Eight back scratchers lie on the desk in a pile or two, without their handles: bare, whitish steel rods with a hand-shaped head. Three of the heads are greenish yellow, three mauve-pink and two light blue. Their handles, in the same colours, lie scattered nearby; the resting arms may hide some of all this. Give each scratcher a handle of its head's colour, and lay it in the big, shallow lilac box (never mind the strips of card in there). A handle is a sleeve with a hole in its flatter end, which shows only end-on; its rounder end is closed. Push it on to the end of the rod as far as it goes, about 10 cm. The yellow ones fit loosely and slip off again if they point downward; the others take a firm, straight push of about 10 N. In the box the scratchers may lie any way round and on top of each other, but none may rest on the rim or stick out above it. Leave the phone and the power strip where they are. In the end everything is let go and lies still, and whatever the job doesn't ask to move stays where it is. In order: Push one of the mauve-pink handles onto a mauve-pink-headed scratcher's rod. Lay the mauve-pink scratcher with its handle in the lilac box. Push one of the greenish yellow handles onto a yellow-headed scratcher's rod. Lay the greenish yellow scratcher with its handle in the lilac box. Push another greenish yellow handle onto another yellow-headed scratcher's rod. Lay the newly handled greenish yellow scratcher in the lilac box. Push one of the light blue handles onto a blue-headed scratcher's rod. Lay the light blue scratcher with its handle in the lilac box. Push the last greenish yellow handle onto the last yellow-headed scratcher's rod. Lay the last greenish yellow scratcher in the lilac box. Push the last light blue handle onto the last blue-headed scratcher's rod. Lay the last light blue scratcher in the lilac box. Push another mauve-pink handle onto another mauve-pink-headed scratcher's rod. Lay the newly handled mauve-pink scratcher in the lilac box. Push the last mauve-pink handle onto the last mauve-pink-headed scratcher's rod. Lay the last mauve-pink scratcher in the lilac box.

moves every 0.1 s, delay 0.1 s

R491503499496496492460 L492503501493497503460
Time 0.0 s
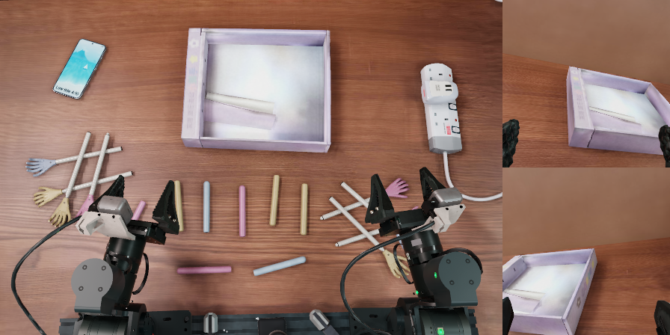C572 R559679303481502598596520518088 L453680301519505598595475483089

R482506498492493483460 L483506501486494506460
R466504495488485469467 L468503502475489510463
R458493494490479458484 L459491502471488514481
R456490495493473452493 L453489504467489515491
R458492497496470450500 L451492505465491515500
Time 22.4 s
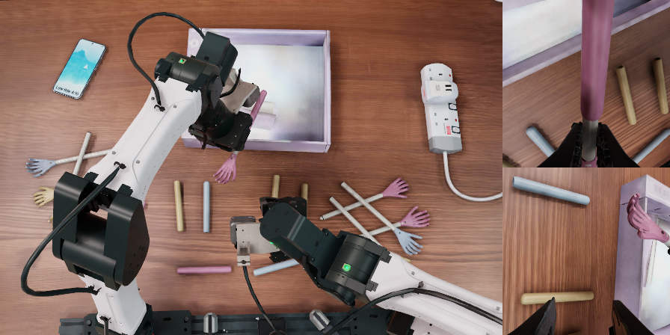C572 R504697292459575552503444583033 L493698326533594495586468460008

R516494509463552516500 L535499572504474495493
R516496509466554514500 L533506568503475494493
R516496509468556512500 L531512564502475494493
R516496509471557509500 L520525543497481498493
R516496509473558507500 L511534525494488501493
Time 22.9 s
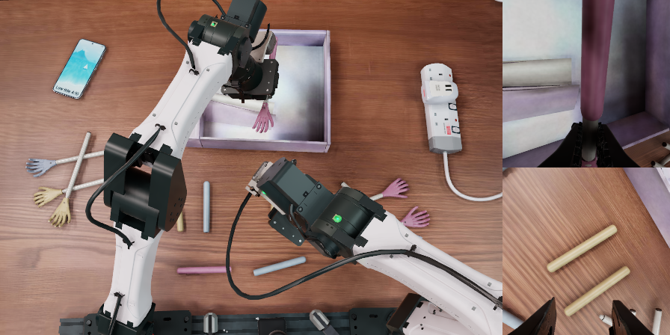C572 R514697295483593532565486575033 L506701353538592510592464483008

R514498509475559505500 L504539510492493503493
R513500508477560502500 L500542504492495504493
R511507507481554500500 L501534504495496503493
R511514507484548499500 L503527507498497501493
R507527505490532500500 L503513508
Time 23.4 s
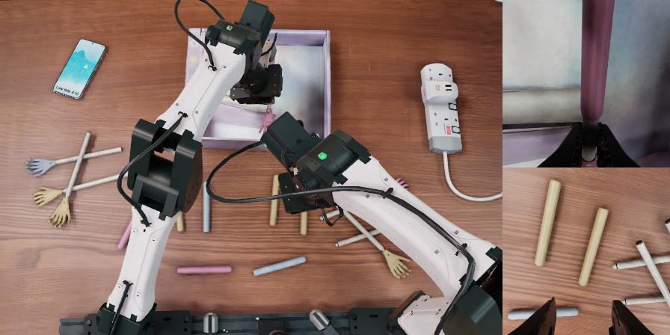C572 R522698298501600506599499513033 L508717356533594503594467493008

R503537503496518501500 L503506507
R502529499498508501500 L502503505
R507519492495503498500 L502503505
R505508495497501499500 L502503505
R504506496 L502503505
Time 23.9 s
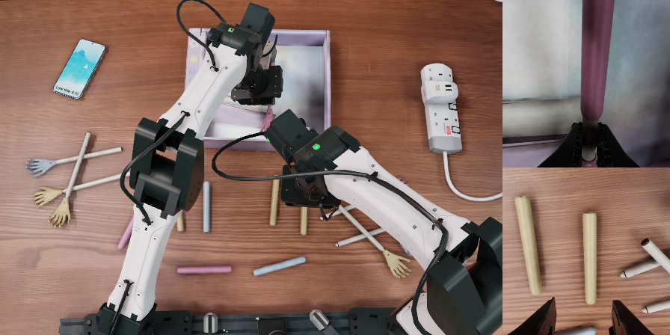C572 R523707300500600501600500492033 L508719356533594504594467493008

R504506496 L502503504
R504506496 L501502503
R503504497 L501499503
R502502498 L501498502
R501502499
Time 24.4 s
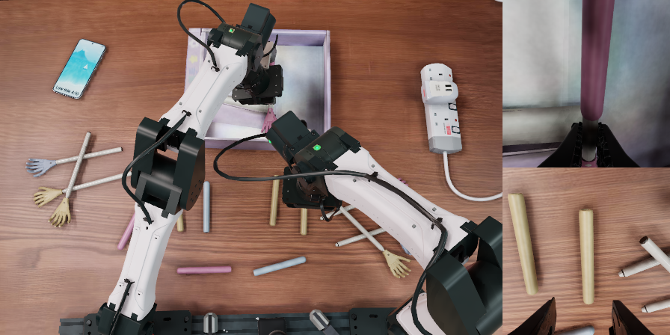C572 R523708299501600500600499491033 L508720358534594504594467494008

hold
hold
hold
R501513502500499499500 L500501500500500500518
R502525504501498498500 L500500500500500500518
R505535499499498496500 L498497499500500500514
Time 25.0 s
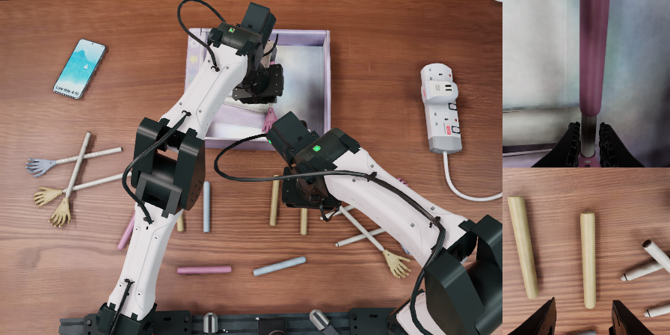C572 R523711300500600501600500491033 L509720358534594505594467494018

R507537495497498496500 L497493499
R507530495498498496500 L493477492
R506524496498499497500 L490461485
R505518497499499497500 L479446476501501501500
R505516497499499497500 L469434470503501501500
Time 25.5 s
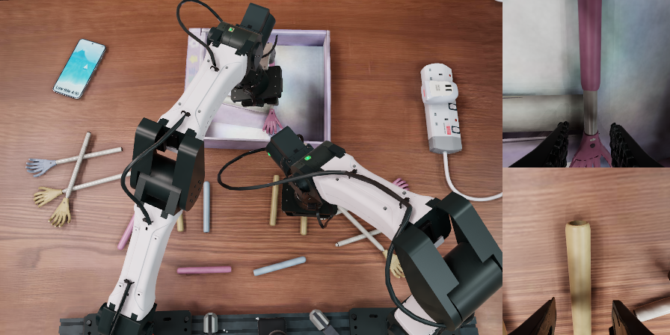C572 R524724298502600497600497492033 L507717355532595502595468495025

R506511496499499497500 L449448469503502503500
R507511495498499497500 L432471470502503505500
R507510495498499496500 L419492470500504507500
R506510495498500496500 L416502471500505508500
R505508497499500497467 L420500470502507508500
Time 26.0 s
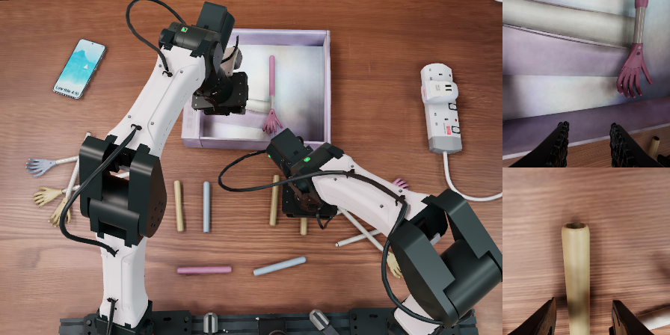C572 R525725298503600497600497493033 L487705343528596501596472495025

R503505500500500498467 L423495470503508508500
R505502500501500497489 L424494470504508508500
R505500501501500497490 L423496469503508508500
R504482502502500497490 L422498467502508509500
R503463503502500497490 L423499467502509509500
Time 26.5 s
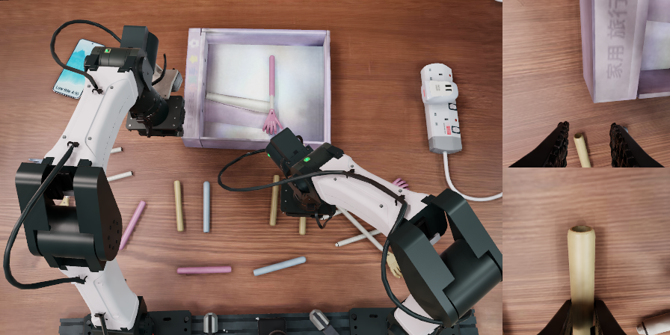C572 R524725298501600497600499493012 L456706332519598499598481491025

R499446508505500499490 L424500466502509509500
R489432520510500504490 L425500466501510509500
R489447520511500505490 L425500465501510509500
R492468515509500504490 L426501464500510509500
R497484508506500502490 L426501463500510509500
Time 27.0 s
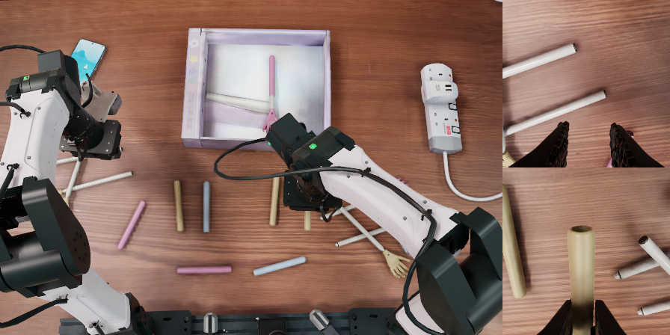C572 R524711298503600496600497493012 L425708321510600499599490487025

R497486507505500501490 L427501463500510509500
R498486507504500501490 L453499472500510506500
R498486507505500501490 L479497480499509504500
R497487508505500501490 L498497488500507502500
R497490506504500501490 L502497491500504501500
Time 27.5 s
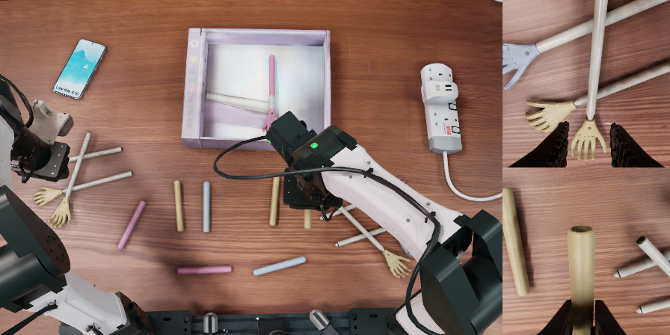C572 R524709299503600498600497493012 L402709313502600498598498481025

R498495503 L503496491
L503496492
L502496494
L501498496
L500500497
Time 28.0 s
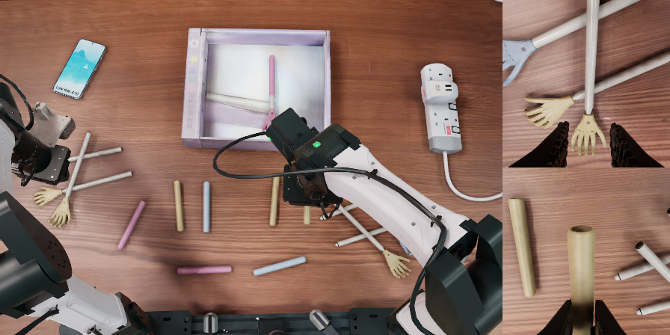C572 R524707300502600501600498493012 L403708312501600499598499478025

L500500498
hold
hold
R498498502502493502490 L498514498499500501500
R497497505504487504490 L497528498499501502500
R495495508509474507490 L499537495497501501500
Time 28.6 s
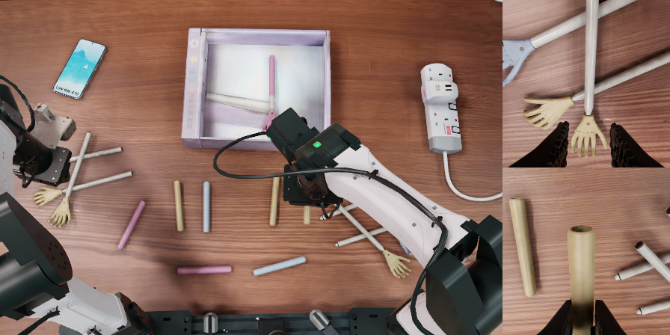C572 R524707300501600502600499495012 L403710311500600500598500478025

R493496510513464508490 L502541492495501499500
R496499507514458505490 L503539492494501497500
R497503505514455503490 L504537492494501497500
R497504504516454500490 L504530493495501497500
R497504503517453499490 L504527493495500497500
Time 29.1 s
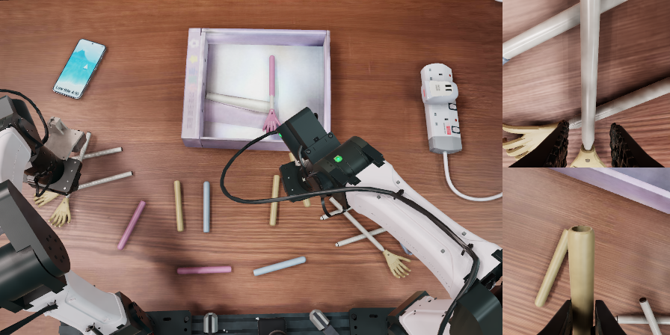C572 R520701308484596524593506536012 L403721310499600499597501477025

R496504503520453496490 L503521494495500497500
R495504504521454495490 L503517495495500497500
R495506503522456492490 L502515496496500497500
R495506503524457491490 L502515496496500498500
R495507503526458489490 L501513497496500498475
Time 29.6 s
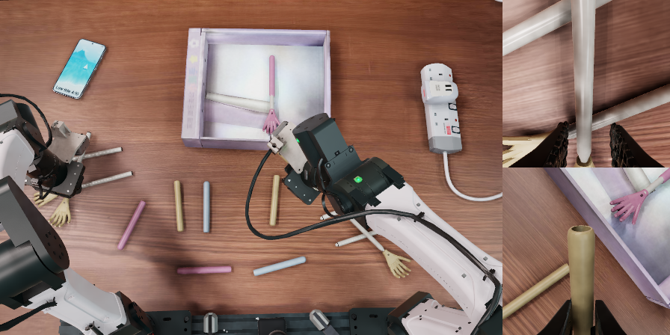C572 R516698314468584543562485577012 L404724309499600498597500476025

R496507502527460487490 L501511499497500498475
R496507502528462485490 L500509500498500499492
R495508502529463483490 L499507501498500499493
R495508503530465482490 L499496502499500499493
R495509502531467480490 L499485502
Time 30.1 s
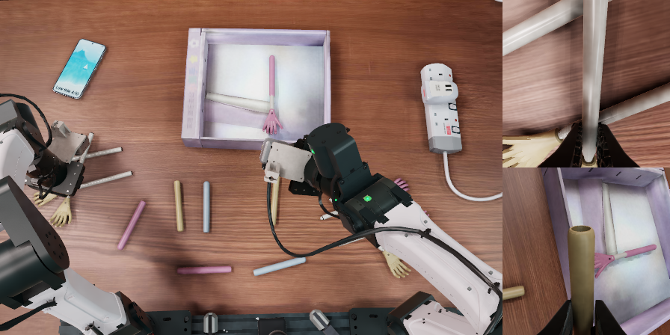C572 R513694320454566559522444580012 L404724309499600497597500476008

R496510501532469479490 L502465503
R495510501533471478490 L502445507503500502493
R495512500534473476490 L517443504506504499493
R495516498534476475490 L533449498508509495493
R494522495532479473490 L549465487505513491493
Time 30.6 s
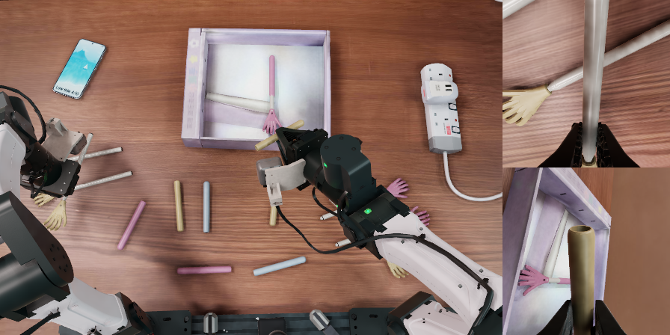C572 R510687325443541572486410541012 L408711305502600492596496474008

R494525493531481471490 L559478480502514488493
R485525484520486477490 L565486473498515487493
R477525475509491483490 L566488473498514486493
R480523475501494489490 L565487473497513487493
R491521484499498493490 L565487472496512487493
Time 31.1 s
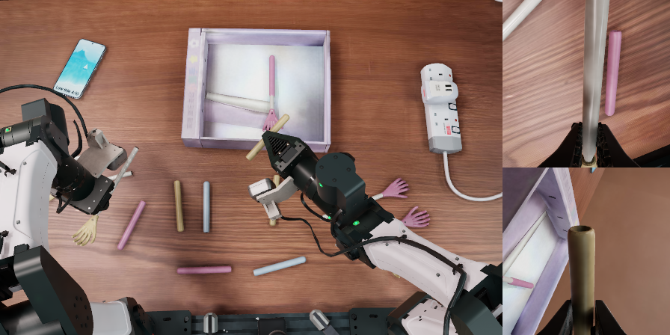C572 R504687322438529573462408504012 L430703295513598488588483455008

R499521490498501495490 L565487471495511487493
R499521489498500495490 L565488470494509487493
R499521490497499496490 L565488470493508488493
R500520491497499496490 L565487469491507489493
R500519491497499496490 L559489483492504491493
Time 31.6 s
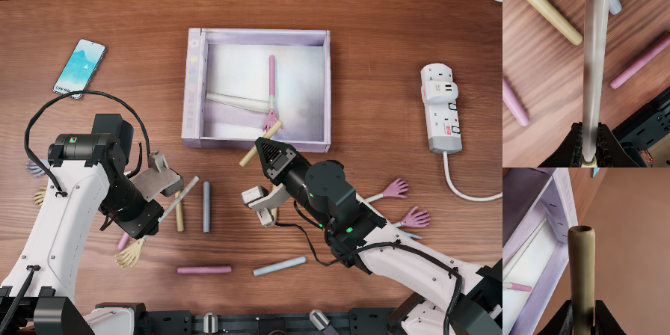C572 R502688321439529574460408504012 L455699282521595476573468439008

R500519491497498496490 L552491497493500493493
R501519492497498497490 L535493505495497495493
R501519492497498497490 L523493511497495496493
R500516493498498497490 L515492511500495497493
R499511496498499498490 L513492511501497497493
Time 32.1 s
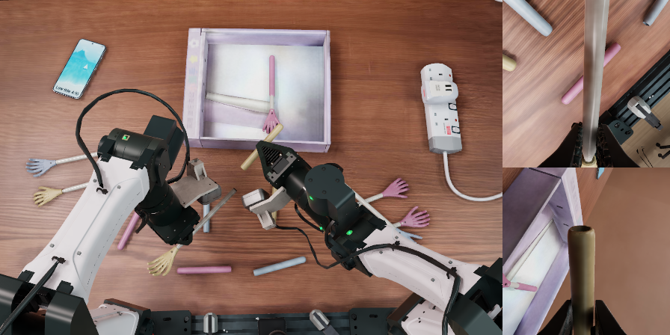C572 R502690319439531573459409505012 L469698279524591467568460439008

R499506498 L512493509500497497493
R499502499 L511493509500498497493
L510494508500498497493
L509493508501498497493
L509494507501499497493
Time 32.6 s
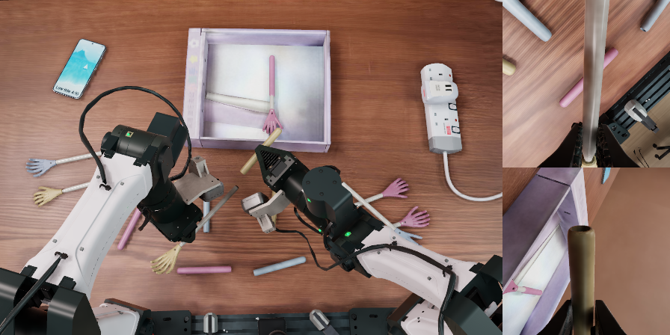C572 R502692318439533572457410505012 L470698280524591467569460440008

L509494507501499497493
L507495505
L504497503
L502498501
hold
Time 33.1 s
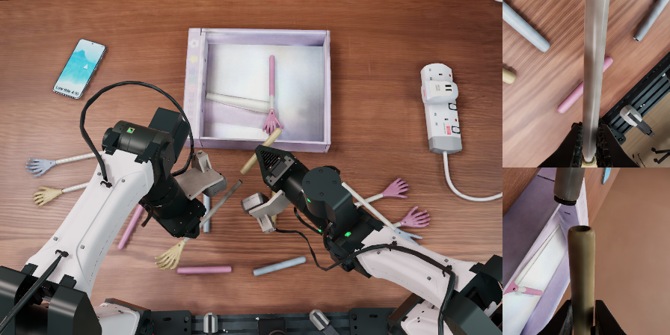C572 R502692318439533572457410505012 L472697281527591468569459440008

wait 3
R498501498501497499490 L500500500500499501493
R496502496501495497490 L500500500500498501493
R493502493501492498490
R490501490500490499490 L499500500500500500493
R490501490501490499490
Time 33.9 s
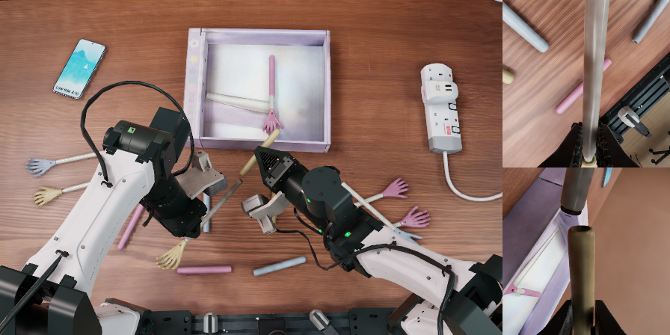C572 R501693318438533571456410503012 L472697281527591468570459441008

R493501492502491497490
R494501494506491494490
R495500495509491491490
R495500495508491492490
R495500495507492493490
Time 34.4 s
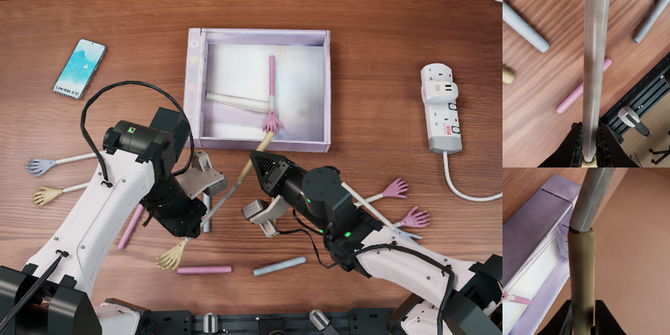C572 R499693316434533567451413495012 L472697281527591468570459441008

R496502495502495497490
R497504494497497499490
R498510492485503508490
R498515491473509515490
R498516489469512519490
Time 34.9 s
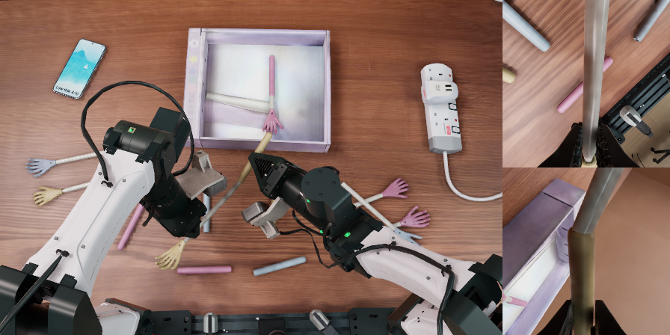C572 R499694315433535565452412497012 L472697281526591468569459441008

R498514490469513520490
R498509492479509514490
R499505496487505509490 L502499500
R499502498493503505490
R499501499496501503490
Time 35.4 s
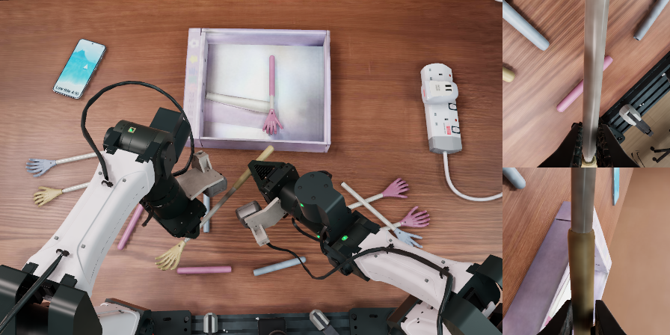C572 R498698312434541563469409526012 L472697281526591468569459441008

R499500499497501502490
hold
hold
hold
hold
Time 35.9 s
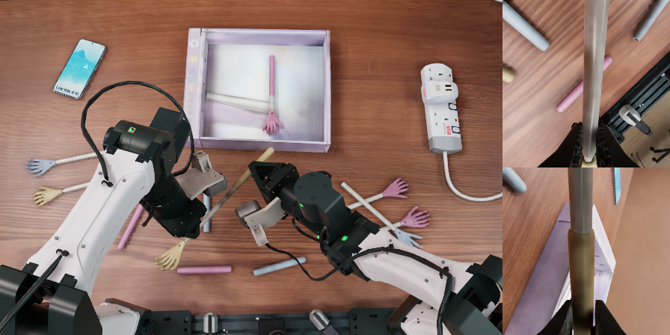C572 R498698312434542563471409530012 L472697281526591468569459441008

hold
R494499494500497500490 L502499502501500498493
R489499488500495501490 L505498504502500497493
R484499483499494501490 L506498504502500497493
R483499480499495501490 L505497504502500497493
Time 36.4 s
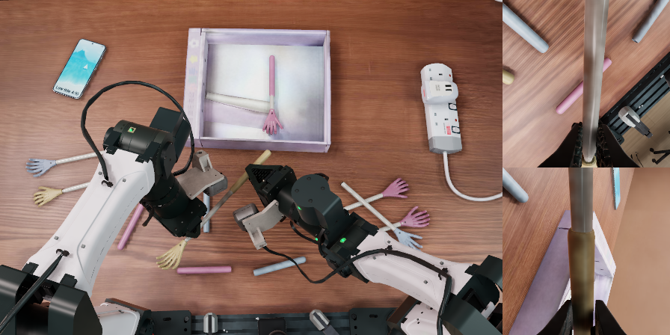C572 R496698310432541561471409530012 L472697282527591468569459441008

R481499478499496500490 L504497504502500497493
R479499476 L504497504502500497493
R475498472 L504497504502501497493
R473498471 L504497504502501498493
R472497470499496501490 L504497505503501497493
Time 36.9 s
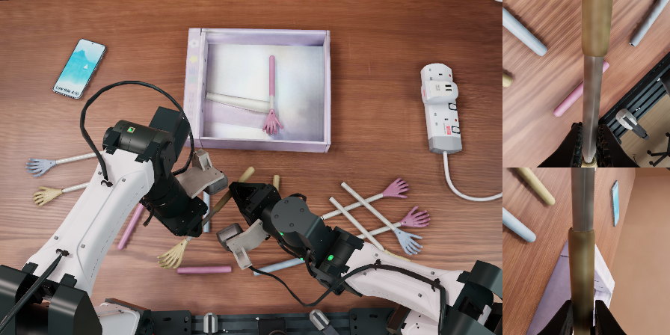C572 R488698301431542559471409530011 L473696282529590469570457442008

R470498469499494501490 L505496506503501497493
R476499475498493501490 L505496506503501497493
R476498475498490502490 L507495507503500496493
R482498483499491501490 L506496504502498497493
R487499490499493500490 L503497502500498499493
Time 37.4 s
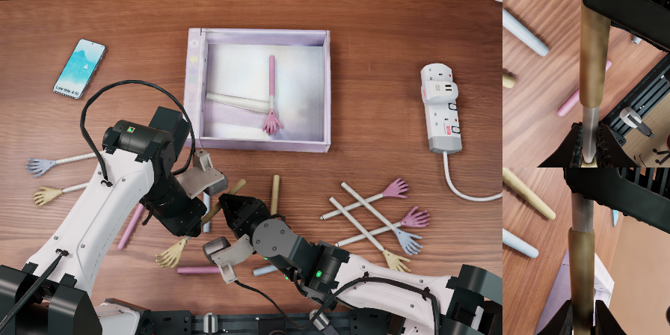C572 R485698296434541563472409530012 L472697282528591469568458439008

R492499496500496500490 L501498499499498500493
R497500502501500499490 L498500497498498502493
R497500501501499499522 L498500497498498502493
R496500501501499499522 L498500498499498502493
R496499501501499499516 L498500498499498502493
R497496502 L496501498499498504493
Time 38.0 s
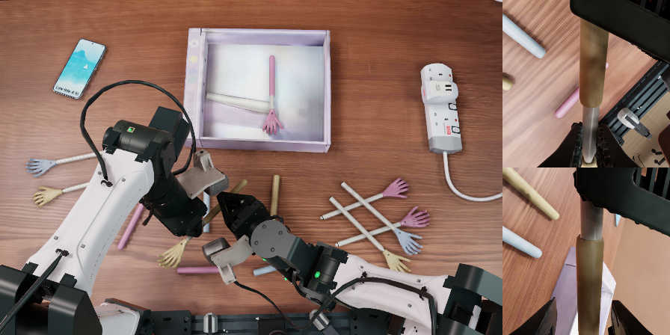C572 R485699296435542563471409531032 L473696282530590469567457439008

R497495502 L495501498499498504493
R497495502 L494501499499498504493
R496495502 L495501499500499504493
R497495502 L495502500500499504493
R504491498 L497501513502496504493
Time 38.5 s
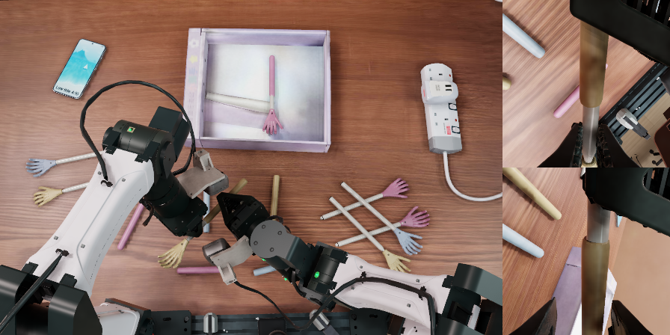C572 R485699296435543563470410530032 L473696282529590469568457441008

R512488494 L500501527503493505493
R524485491494504503500 L504501552506488506493
R533486490487507505500 L506505571507483506493
R531494496472517509500 L506507579507479507493
R524500502461526513500 L504507580506476507493
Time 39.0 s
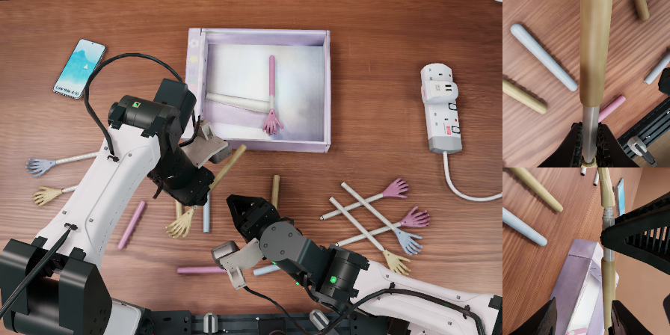C572 R491695293438549561469413538032 L475695299528594481577467445008

R515497510456536517500 L503508580506474506493
R509488514456543522500 L503508581507474505493
R509492515457547521500 L502509581507473504493
R510498514457550519500 L502510581507473503493
R510499514460553517500 L501516580507471502493
